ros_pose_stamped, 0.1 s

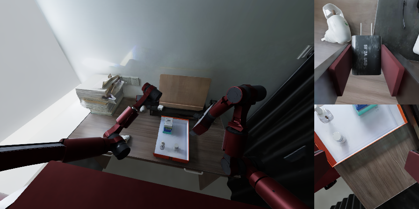R 483 -141 214, 21 19 -96, 84 -53 8, 92. L 703 191 116, 42 10 -90, 14 -99 -5, 32. Base. Head 10 42. Camera 94 11 704, 73 13 -67, 18 -98 0
right_pose: {position: {x: 0.4827, y: -0.1411, z: 0.2137}, orientation: {x: -0.863, y: -0.484, z: -0.139, w: 0.032}}
right_gripper: {position: 0.0917}
left_pose: {position: {x: 0.7025, y: 0.1915, z: 0.1163}, orientation: {x: -0.973, y: -0.064, z: -0.220, w: 0.038}}
left_gripper: {position: 0.0320}
base: {forward: 0.0000, left: 0.0000, turn_left: 0.000}
head: {pan: 0.176, tilt: 0.732}

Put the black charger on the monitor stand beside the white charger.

right_pose: {position: {x: 0.4827, y: -0.1414, z: 0.2139}, orientation: {x: -0.864, y: -0.483, z: -0.139, w: 0.032}}
right_gripper: {position: 0.0920}
left_pose: {position: {x: 0.7269, y: 0.1705, z: 0.1168}, orientation: {x: -0.976, y: -0.019, z: -0.214, w: 0.012}}
left_gripper: {position: 0.0261}
head: {pan: 0.175, tilt: 0.731}
